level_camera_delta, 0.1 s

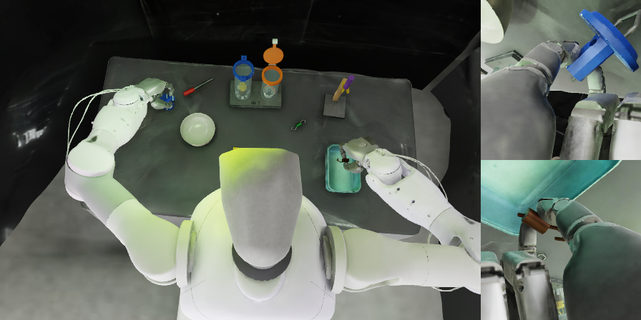R 366 1186 362, -4 100 0, 3 0 -100, 11, tips -42 -84 195, -42 -103 195, -25 -78 96, -5 -81 91, 14 -87 81. L -240 1227 606, 36 93 4, -9 -1 100, 17, tips -43 82 194, -44 108 194, -26 76 99, -5 79 94, 13 84 83. Camera 1285, 1 96 29, 100 -1 0

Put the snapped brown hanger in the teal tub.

R509505492500499496489t500500500i500500500 L501513499500500500483t500499500
